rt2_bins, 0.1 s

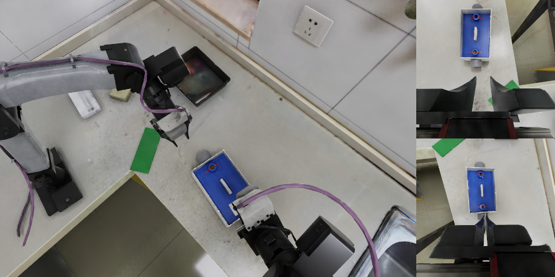R 385 -148 180, 19 72 -67, 98 -11 16, 2. L 369 115 159, 0 -76 -66, -100 3 -4, 35. Camera 284 -114 725, 24 30 -92, 79 -61 0

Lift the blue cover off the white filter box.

0 126 118 128 129 128 120 255 130 118 127 127 128 127 153
